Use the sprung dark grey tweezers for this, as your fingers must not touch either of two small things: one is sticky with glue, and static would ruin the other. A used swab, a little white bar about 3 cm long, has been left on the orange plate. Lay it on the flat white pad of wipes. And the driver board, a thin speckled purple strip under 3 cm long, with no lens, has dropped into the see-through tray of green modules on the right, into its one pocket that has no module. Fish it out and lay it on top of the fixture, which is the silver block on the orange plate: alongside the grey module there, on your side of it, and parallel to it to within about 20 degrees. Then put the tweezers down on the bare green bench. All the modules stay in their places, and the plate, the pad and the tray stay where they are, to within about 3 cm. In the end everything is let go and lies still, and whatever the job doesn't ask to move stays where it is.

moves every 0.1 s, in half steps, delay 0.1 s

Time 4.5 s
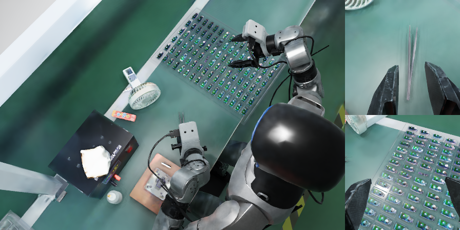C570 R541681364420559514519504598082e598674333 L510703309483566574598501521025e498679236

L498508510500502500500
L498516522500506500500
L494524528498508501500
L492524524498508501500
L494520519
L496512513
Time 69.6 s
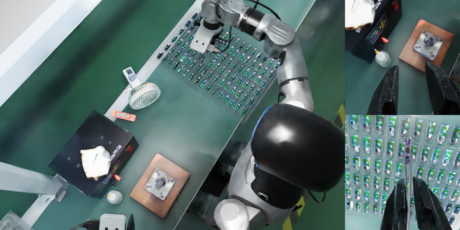C570 R529690371503599484412510546007e565639350 L475667248504573569600501494025e518629206

R489494422481502481500
R482494422482500487500
R479498421485500492500
R475498421487500496500
R470498421488500499500
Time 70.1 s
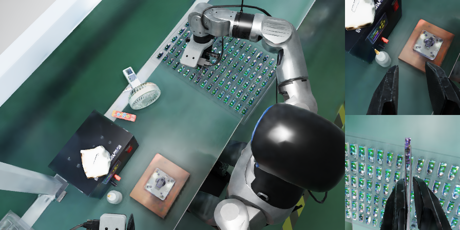C570 R525687354512595471413524544007e561633349 L475667248504573569600501494025e518629206

R467498420488500502500
R467498420488500504500e478482489
R467500420491500505500e476482488
R473508422491500505500
R475512423493502504500
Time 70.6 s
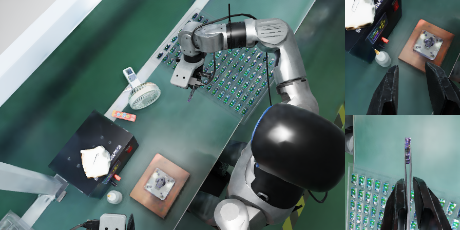C570 R518687336511592463412526540007e556630347 L475667248504573569600501494025e518629206

R470508421495502507500
R467506420496502509500
R468506422496500509500
R470506421499500507500
R470506421502502508500
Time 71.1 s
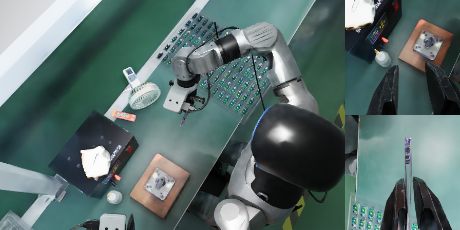C570 R513690318507591459411525539007e550631344 L475667248504573569600501494025e518629206

R471508423502504508500
R474508424505504509500
R474508424509504509500
R475508423511506508500e447522460
R476508424515508508500e445526450
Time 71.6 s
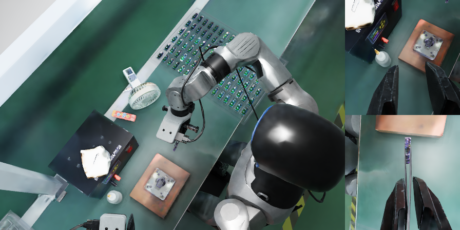C570 R508693300503593462411519540007e539632337 L475667248504573569600501494025e518629206

R474508428518510509500
R476506436518510509500
R482502457513508507500
R484502465512508505500
R484504470512508505500
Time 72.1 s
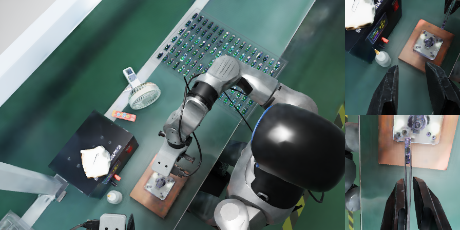C570 R504696285498596473412511545007e529637325 L475667248504573569600501494025e518629206

R488506468512506505500
R486504478511506503500e488482459
R489502479508504503500e492478463
R489506483506504503500
R494510485505504502500
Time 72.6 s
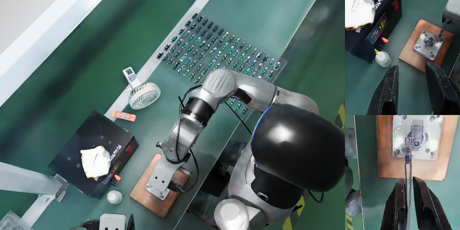C570 R502697279495598481412505548007e526635316 L475667248504573569600501494025e518629206

R494506488505504502500
R493504490505504502500
R493504490505502502500
R494502492
R495502498
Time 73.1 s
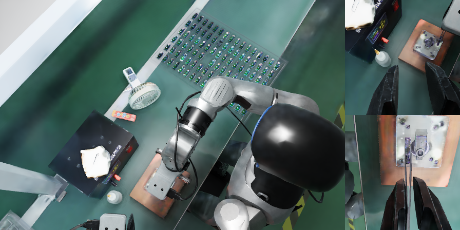C570 R502698276495599484413503549007e525635312 L475667248504573569600501494025e518629206

R495500503
R496500502
R495500503
R496502502
R496502502
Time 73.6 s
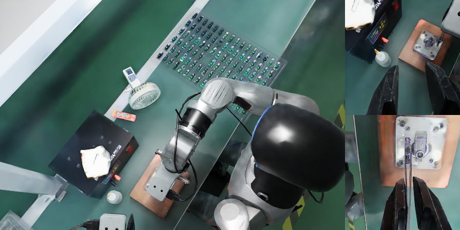C570 R501698276495599485413503550007e524635311 L475667248504573569600501494025e518629206

R499512498
R500520496
R502522495
R500520496
R500518496
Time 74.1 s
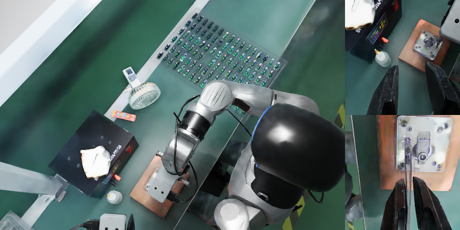C570 R502701275494599486413502550007e524637310 L475667248504573569600501494025e518629206

R501516497
R499512498
R497512499
R499512498
R499512498
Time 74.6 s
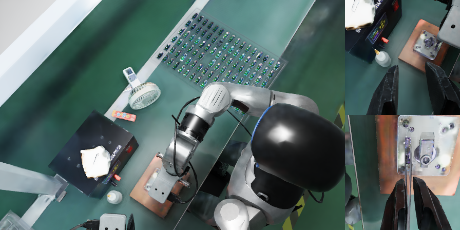C570 R502704275495599485413503550007e524639310 L475667248504573569600501494025e518629206

R499510498
R497506499
R497504499
R497504499
R497504499
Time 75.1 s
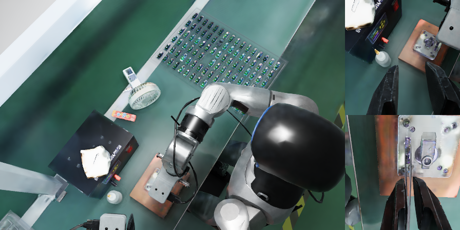C570 R502704275495599485413503550007e524640310 L475667248504573569600501494025e518629206

R497504499
R498504501
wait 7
R496506497
R495508496
R495508496
R495508496
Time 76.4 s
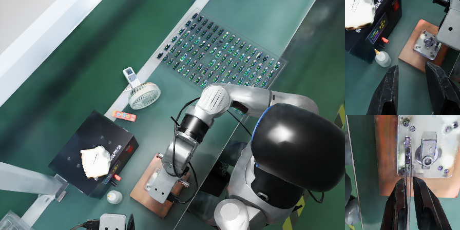C570 R502705275495599486413503550007e524640310 L475667248504573569600501494025e518629206

R495506496
R495506496
R495504496
R495502496
R495502494
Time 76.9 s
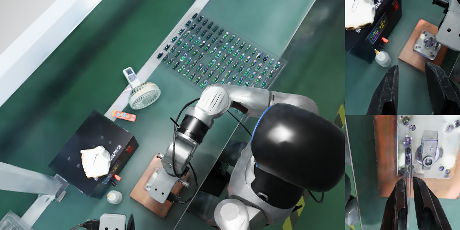C570 R502706275496599486413503550007e524641309 L475667249504573569600501494025e518629206

R495502494
R495502494
R495502496
R495500496
R495500494
R495500494
R495500496
R495500496
R495500496499500503504
R495500496
R504500500
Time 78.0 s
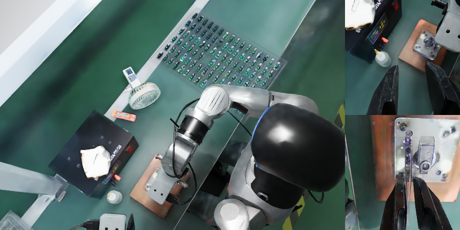C570 R501706274493599485413502550009e524641309 L475667249504573569600501494025e518629206

R504500503
hold
hold
hold
hold
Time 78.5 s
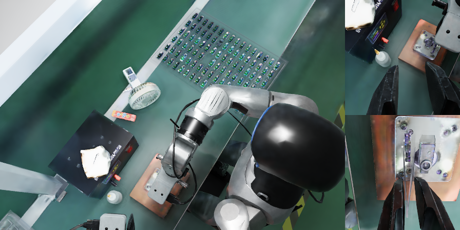C570 R501706274494599486413501550010e524641309 L475667249504573569600501494025e518629206

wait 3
R501500497498500501494
R501500497498500501495
R502500499
hold
hold
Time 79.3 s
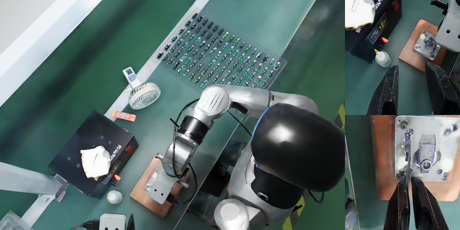C570 R501706274493599486413501550004e524641309 L475667249504573569600501494025e518629206

hold
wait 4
R501492502
R503484505
R506484512
R509490513
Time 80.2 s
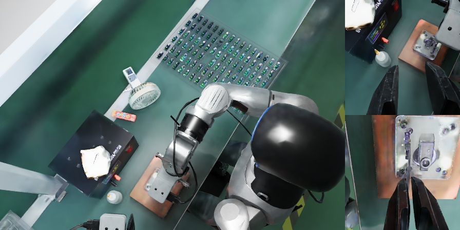C570 R501705275493599485414502550004e524640310 L475667249504573569600501494025e518629206

R511494512
R510496511
R508494511
R509494513
R510496511
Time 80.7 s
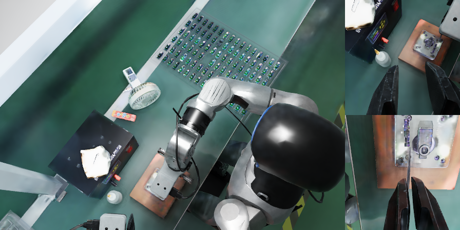C570 R503703278493599485414501550004e524640314 L475667249504573569600501494025e518629206

R507498505
R505500502
hold
hold
hold
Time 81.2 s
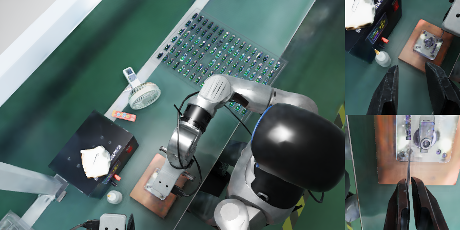C570 R504703279493599485413502550004e525639316 L475667249504573569600501494025e518629206

hold
R513500529504502498500
R524500555507502496500
R532500571508500494500
R534508570513498491500
R530516575519498488500
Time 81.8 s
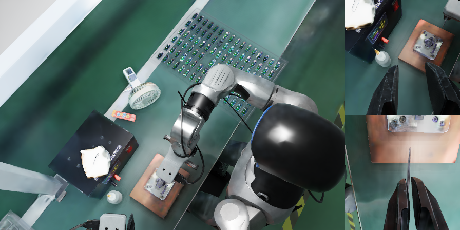C570 R507703289495599488415502552004e527639322 L475667249504573569600501494025e518629206

R524520576523498488500
R519526571520498492500e510486515
R517530559517498493500e509488513
R513530547511498494500
R510526537509500495500
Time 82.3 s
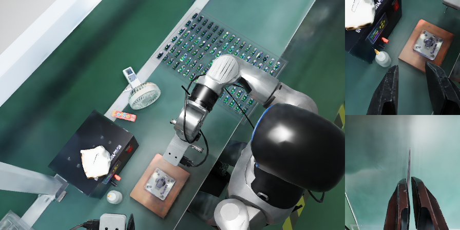C570 R513707303503600501415503552004e530638328 L475667249504573569600501494025e518629206

R508520532508500498500
R507516526506498499500
R502516517
R498516510e497494495
R498518505e495494491
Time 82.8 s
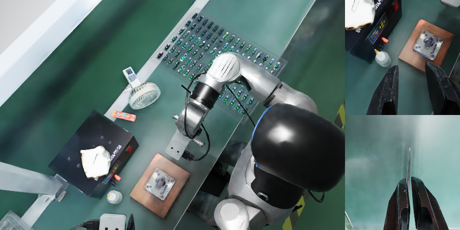C570 R515711308505600504415502552004e531639330 L475667249504573569600501494025e518629206

R499514503
R501512502
R499512503
R499512503
R497510504
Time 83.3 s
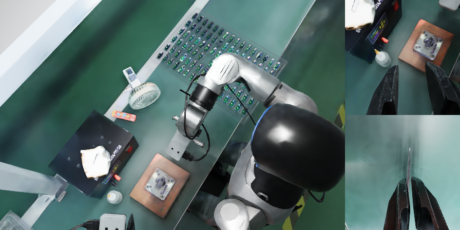C570 R515714308506600504415503552004e531639329 L475667249504573569600501494025e518629206

R497506504
R497504504
R497504504
R497502504
R497502504
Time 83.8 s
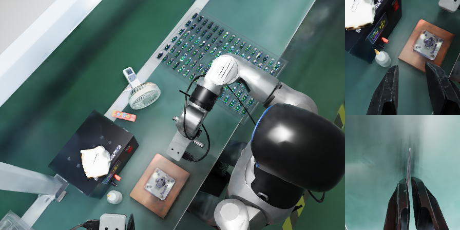C570 R515714308506600504415503552004e531640329 L475667249504573569600501494025e518629206

R497502504
hold
hold
hold
R498500501500500500522
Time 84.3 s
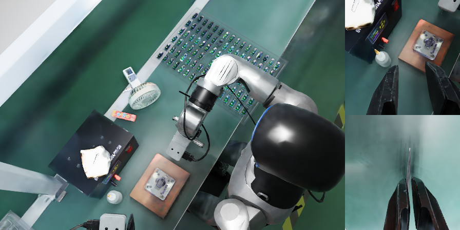C570 R515715309505600505414502552004e531640329 L475667249504573569600501494025e518629206

R500500500500500500522
R500500500500500500513
hold
hold
hold
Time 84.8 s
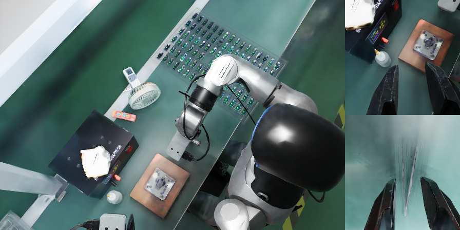C570 R515715309505600505414502552025e531639329 L475667249504573569600501494025e518629206

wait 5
R500474500
R500450500
R506426503492500502500
R514420509485502506500
R516434510480500508500
R515450503478498509500
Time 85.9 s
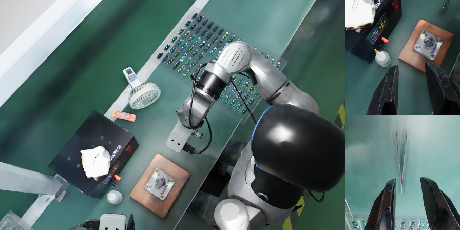C570 R515702312501600501415501553025e535631333 L475667249504573569600501494025e518629206

R508472498486496507500
R499486498494496505500
R497496495
R495498498
R496498500
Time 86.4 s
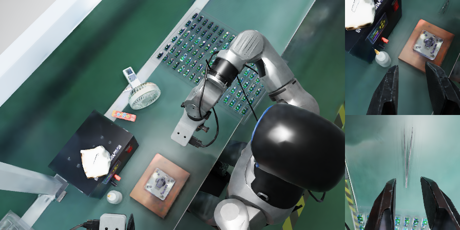C570 R517698311499600493415503552025e541628337 L475667249504573569600501494025e518629206

R496498500
R496498500
hold
hold
hold
hold
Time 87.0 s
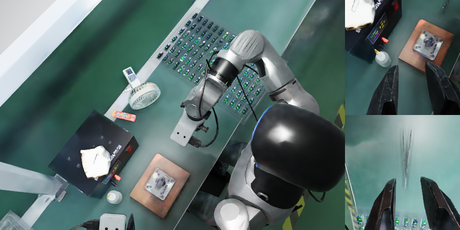C570 R517697311498600493414502552025e541628337 L475667249504573569600501494025e518629206

hold
hold
hold
hold
hold
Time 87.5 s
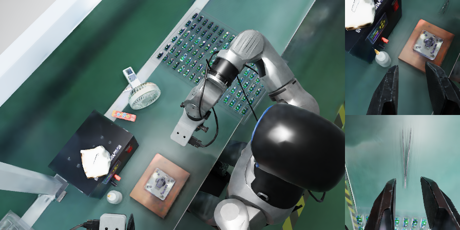C570 R517697311498600493415502552025e541628337 L475667249504573569600501494025e518629206

hold
hold
hold
hold
hold
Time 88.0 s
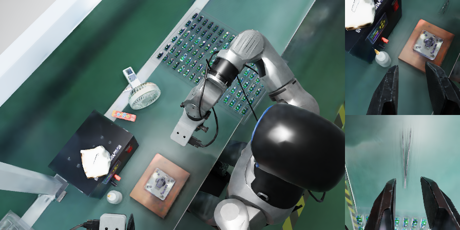C570 R516697311498600493415502552025e541628337 L475667249504573569600501494025e518629206

done
